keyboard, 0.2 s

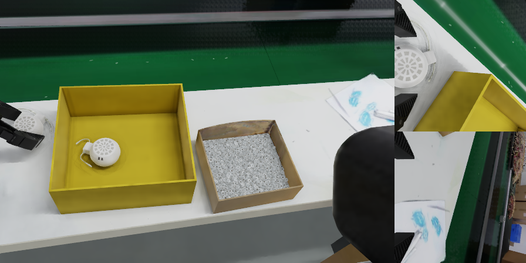R 549 580 452, -46 57 68, 83 0 56, 108. L -303 689 457, 37 84 39, 73 0 -68, 87. Camera 712, 10 82 57, 99 -12 0

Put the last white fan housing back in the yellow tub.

L> f5
